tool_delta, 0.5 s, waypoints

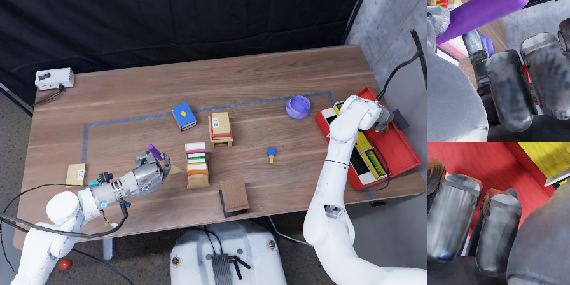R 533 925 509, 6 98 -16, -95 0 -32, 75, tips -63 -122 240, -60 -212 240, -25 -147 137, -3 -149 134, 15 -155 126. L -170 808 346, 3 30 95, 94 -34 8, 14, tips -66 156 224, -70 181 226, -35 153 129, -16 156 127, 5 164 120. Camera 1038, 0 90 44, 100 0 0

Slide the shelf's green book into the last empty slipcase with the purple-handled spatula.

R494498537500499501478t506487500i506513501 L500500500500500500486t500500500
